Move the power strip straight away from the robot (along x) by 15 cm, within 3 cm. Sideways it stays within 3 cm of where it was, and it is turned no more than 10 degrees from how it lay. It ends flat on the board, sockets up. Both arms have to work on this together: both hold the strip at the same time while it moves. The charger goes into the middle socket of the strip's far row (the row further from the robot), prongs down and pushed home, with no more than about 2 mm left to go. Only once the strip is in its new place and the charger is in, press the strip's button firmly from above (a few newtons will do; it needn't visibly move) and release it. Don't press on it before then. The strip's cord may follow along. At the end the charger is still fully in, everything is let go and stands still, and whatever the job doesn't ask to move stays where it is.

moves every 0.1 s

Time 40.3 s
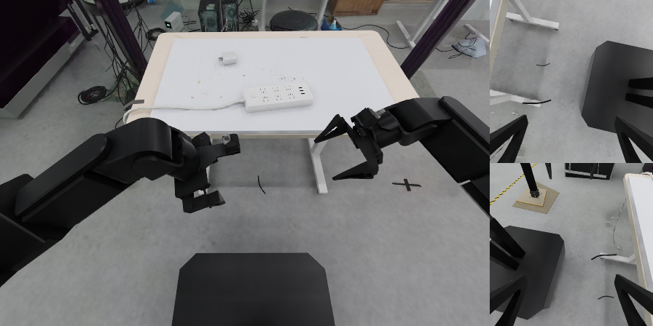C560 R544601309418554481478500597099e623572261 L485602295543590510522500402099e394577259

B520497499
B520497499
B520497499
B520497498
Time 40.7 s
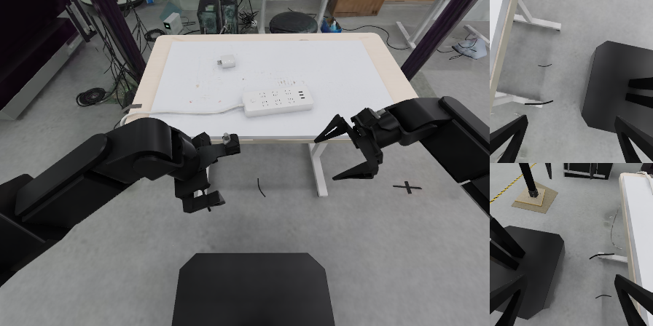C561 R544600307418554481478500598099e623572259 L485601293543590510522500402099e394576258

B520498498
B521498498
B521498499
B521497499
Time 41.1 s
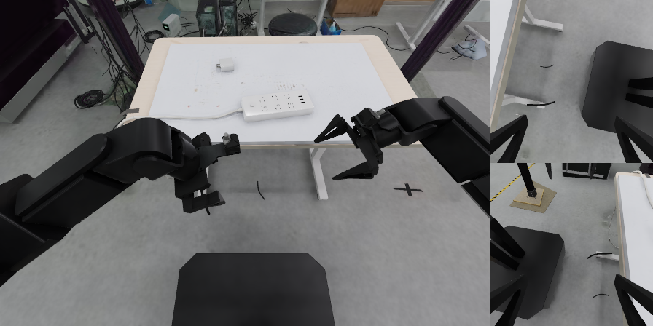C560 R546599309418554482478500598099e624570261 L486600296543590509521500402099e395575261

B521497499
B520497499
B520497498
B520498498
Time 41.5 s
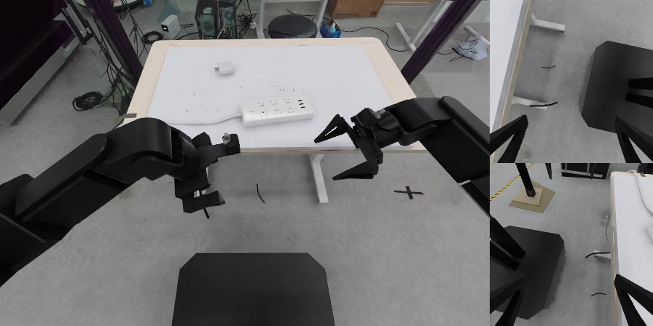C560 R544598308418554482478500598099e622570259 L485599294543590509521500402099e393574259

B520498499
B521498499
B521497499
B521497499
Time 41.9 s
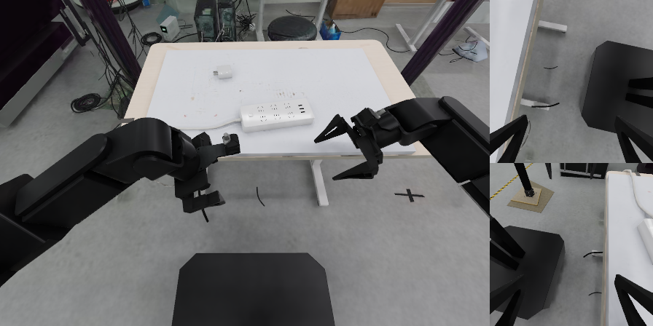C560 R544599310418554481478500598099e623570262 L485600296543590510522500402099e394575261

B521497498
B520497498
B520497499
B520498499
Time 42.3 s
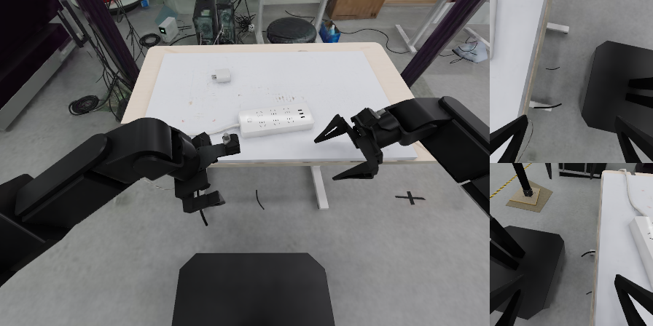C561 R545600307418554481478500597099e624572259 L486601293543590510522500402099e395576258

B520498499
B520498498
B521497498
B521497499
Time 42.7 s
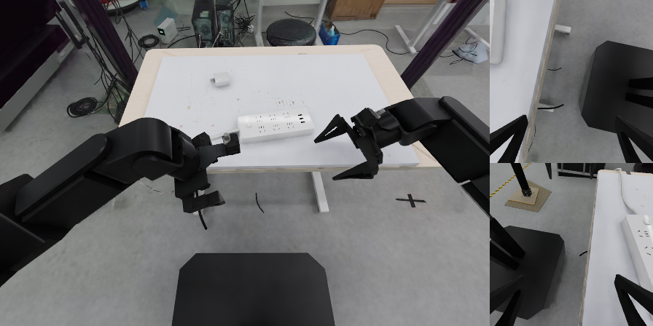C560 R550598312418554482478500598099e628569264 L490599298543590509521500402099e399574263

B521497499
B521497499
B520498498
B520498498
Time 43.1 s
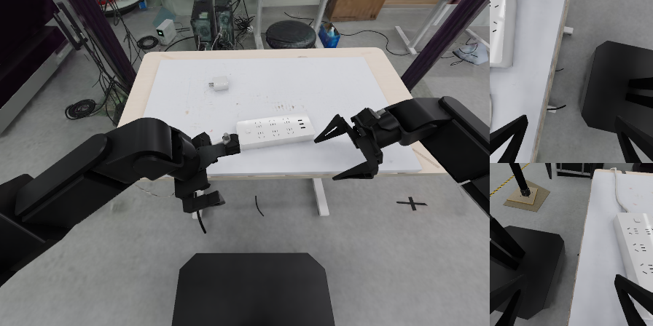C560 R543598312418554482478500598099e622570264 L484599299543590510522500402099e393574263

B520498498
B520497499
B521497499
B521497499
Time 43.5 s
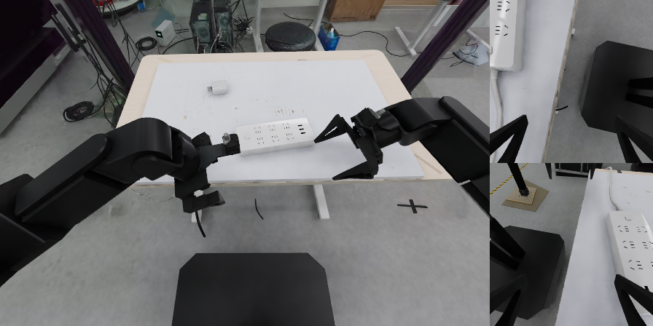C560 R546599309418554482479500598099e624570260 L486599296543590509521500402099e395575261

B521497499
B521498499
B520498499
B520498498
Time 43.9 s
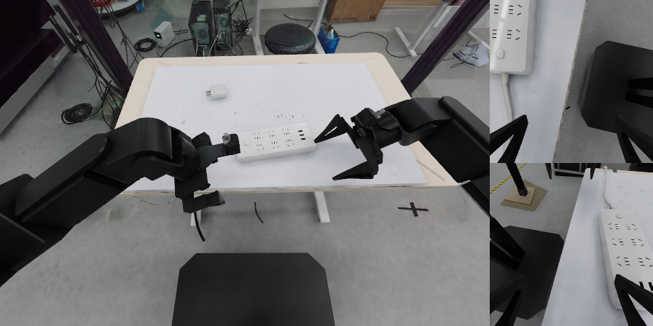C561 R543599309418554481478500597099e622570262 L484599295543590510522500402099e393575260

B520497498
B520497499
B521497499
B521497499
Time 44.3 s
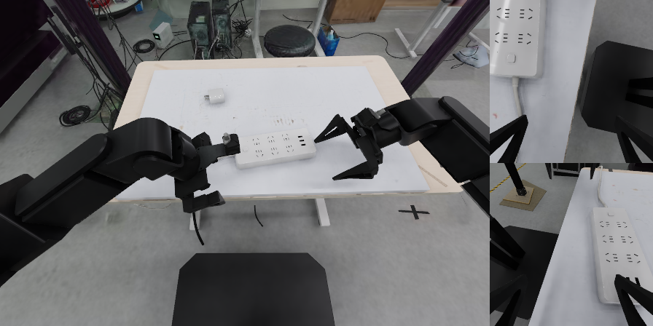C560 R545597308418554481478500597099e623568260 L486598294543590510522500402099e394573258

B521498498
B521498498
B520498498
B520497499
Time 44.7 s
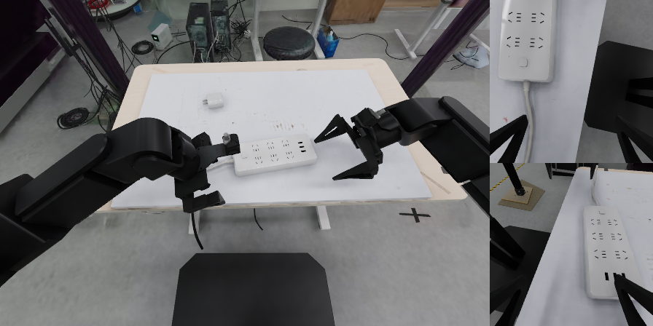C559 R547599308418554481478500597099e625571260 L488600294543590510522500402099e397576258

B520497499
B520497499
B521497499
B521498498
